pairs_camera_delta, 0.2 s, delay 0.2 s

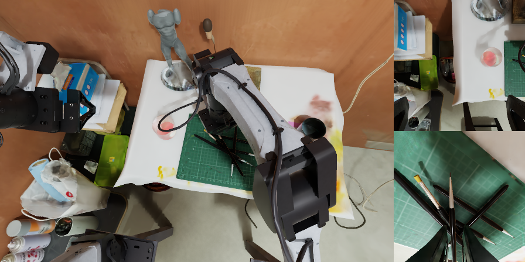R 72 -3 610, 14 47 87, 91 -41 8, 17. L -248 -46 401, 13 -13 98, 99 11 -12, 98. Camera 638, -8 -36 -93

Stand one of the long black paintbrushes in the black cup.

R: position x=+0 y=+3 z=+0 rotation rx=-1.0 ry=-0.1 rz=-0.1 grip=-1
